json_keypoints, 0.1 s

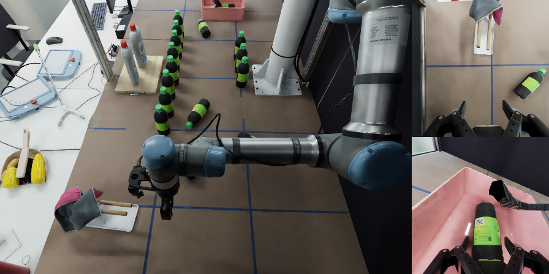R 300 -761 35, -65 12 -75, -18 93 31, 88. L 505 852 214, 2 2 -100, -2 -100 -2, 88. Camera 381 1143 993, 2 -58 -81, -100 -2 0
{"right": {"points": [378.1, -775.7, 125.1, 309.8, -811.4, 18.6, 290.4, -710.9, 51.7]}, "left": {"points": [502.6, 849.4, 334.0, 504.1, 797.7, 213.0, 506.1, 905.5, 215.1]}}

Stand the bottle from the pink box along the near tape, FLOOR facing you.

{"right": {"points": [377.1, -775.1, 122.7, 308.5, -810.8, 16.3, 289.2, -710.1, 49.4]}}
